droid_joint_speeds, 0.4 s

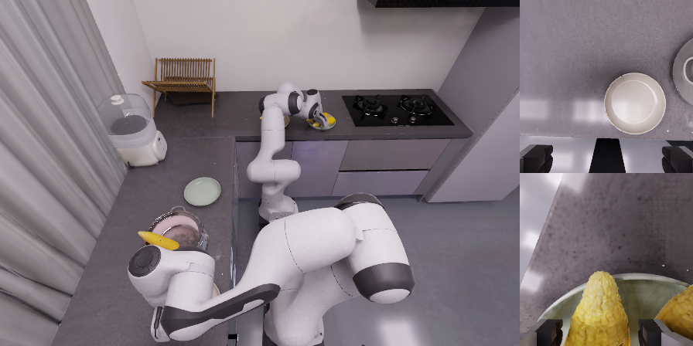R joints -89 38 -32 -103 15 153 -110, -357 -915 50, -31 -17 -94, 50 -87 0, 55. L joints 1 -39 -1 -158 1 120 45, 333 303 323, 2 2 -100, 1 -100 -2, 78. Camera 95 530 1119, -2 -68 -74, -100 3 0

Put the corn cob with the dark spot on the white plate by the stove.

[0.17, -0.24, -0.14, -0.14, -0.13, -0.11, 0.08, 0.30, 0.00, 0.00, 0.00, 0.00, 0.00, 0.00, 0.00, 0.00]
